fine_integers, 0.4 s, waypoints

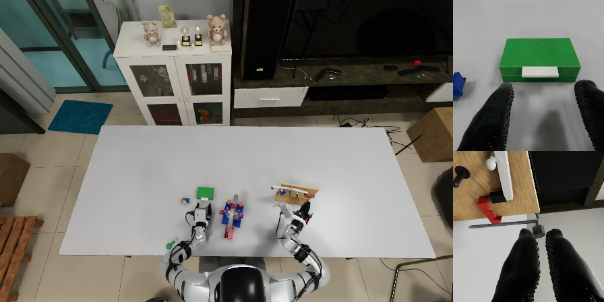R 318 -323 167, 81 -57 -15, 1 -25 97, 9. L 361 148 35, 96 -7 -26, -7 -100 0, 47. Camera 28 42 1169, 49 -1 -87, -1 -100 0
31816,-32313,16676,16700,6665,8489,906,36113,14820,3512,24589,-858,18813,4738

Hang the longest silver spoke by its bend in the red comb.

35101,-34519,16659,14810,6263,7429,0,36106,14819,3520,24581,-855,18815,4814
